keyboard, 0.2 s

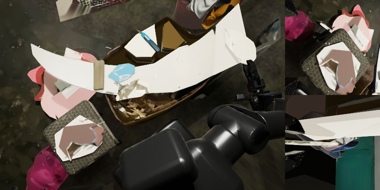R 576 1058 414, -19 8 98, -6 -100 7, 10. L -465 939 -190, 3 87 50, 100 1 -7, 82. Camera 1142, 0 98 22, 100 0 0

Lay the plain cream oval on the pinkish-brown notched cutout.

R> a28 r23 s12 i1 q2 x10
